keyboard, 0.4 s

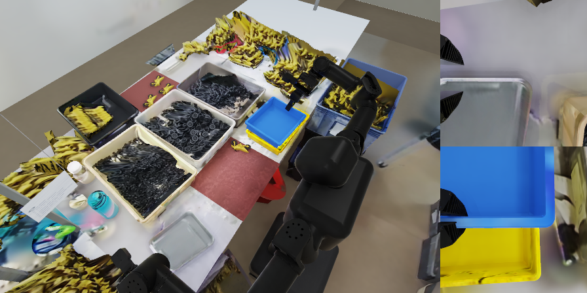R 407 1008 975, -21 98 5, 65 10 75, 3. L -266 1043 130, 1 93 36, 71 -26 65, 32. Camera 1132, 0 82 57, 100 0 0

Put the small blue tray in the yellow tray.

R> d27 f7 w32 x3 L> x1
